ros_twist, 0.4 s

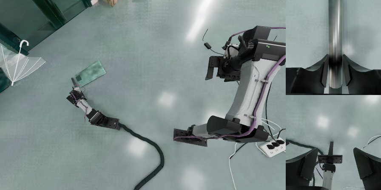R 276 -353 630, 44 2 -90, 0 -100 -2, 87. L 267 874 24, 38 65 -65, 69 -67 -27, 34. Camera -91 -81 1105, 42 17 -89, 18 -98 -10

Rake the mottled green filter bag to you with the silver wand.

right_twist: {linear: {x: 0.000, y: 0.000, z: 0.000}, angular: {x: 0.00, y: 0.00, z: 0.00}}
right_gripper: {position: 0.087}
left_twist: {linear: {x: 0.065, y: -0.033, z: 0.000}, angular: {x: 0.02, y: 0.05, z: -0.14}}
left_gripper: {position: 0.000}
